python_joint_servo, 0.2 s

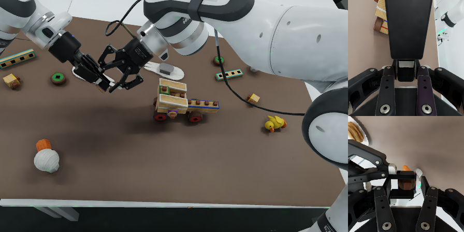R joints 21 24 15 -98 52 114 17, 446 121 167, -41 68 -61, -30 -73 -61, 53. L joints -19 4 3 -123 -54 105 85, 445 120 167, -31 -73 -61, -85 -7 52, 31. Camera 8 11 714, 52 -15 -84, -2 -99 16
right.servo_j([0.367, 0.419, 0.256, -1.703, 0.913, 1.993, 0.298])
right.gripper.move(0.053)
left.servo_j([-0.333, 0.061, 0.051, -2.154, -0.936, 1.824, 1.479])
left.gripper.move(0.031)

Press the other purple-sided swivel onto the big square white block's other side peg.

right.servo_j([0.332, 0.354, 0.229, -1.710, 0.893, 1.922, 0.316])
right.gripper.move(0.013)
left.gripper.move(0.000)
